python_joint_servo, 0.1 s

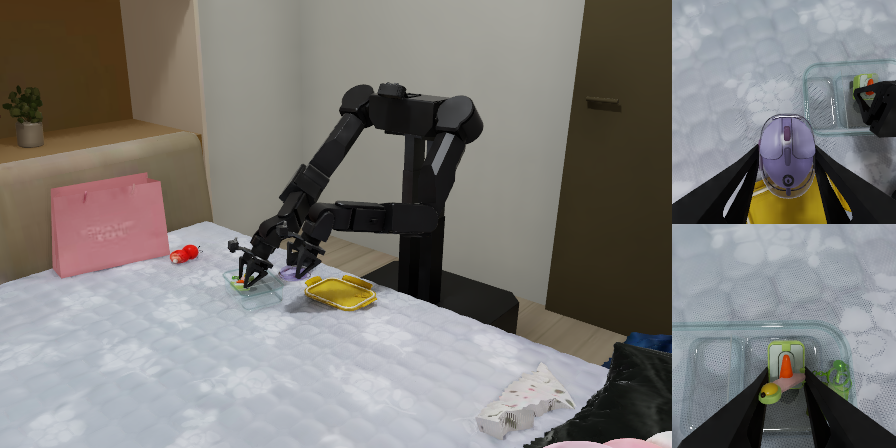R joints -54 -3 50 -33 -50 -46 41, 655 -101 30, 51 -17 -84, -32 -95 0, 38. L joints 45 -3 -24 61 20 -2 -72, 628 87 117, 47 -18 -86, -36 -93 0, 58. Camera 1700 1211 818, -70 -63 -34, -67 74 0
right.servo_j([-0.944, -0.058, 0.881, -0.576, -0.870, -0.805, 0.712])
right.gripper.move(0.038)
left.servo_j([0.786, -0.055, -0.420, 1.065, 0.341, -0.027, -1.252])
left.gripper.move(0.058)

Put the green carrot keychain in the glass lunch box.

right.gripper.move(0.053)
left.gripper.move(0.051)
